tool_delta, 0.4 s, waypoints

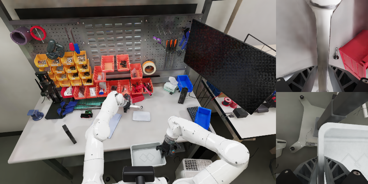R 176 1022 381, -19 93 -31, -96 -24 -13, 8. L -65 1006 818, 32 83 45, 9 -50 86, 17. Camera 1058, 0 71 70, 100 0 0

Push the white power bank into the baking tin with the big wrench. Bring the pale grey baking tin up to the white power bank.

R485487559499503501492 L500500500500500500483
